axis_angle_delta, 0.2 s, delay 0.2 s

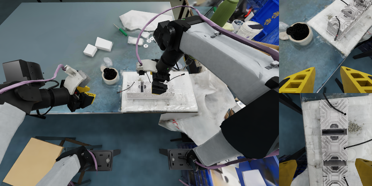R 316 -62 153, -4 29 -95, 100 -2 -5, 94. L 253 206 170, 48 -50 -72, -71 -70 1, 40. Camera 58 4 556, 44 -1 -90, -1 -100 0

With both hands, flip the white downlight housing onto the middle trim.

done
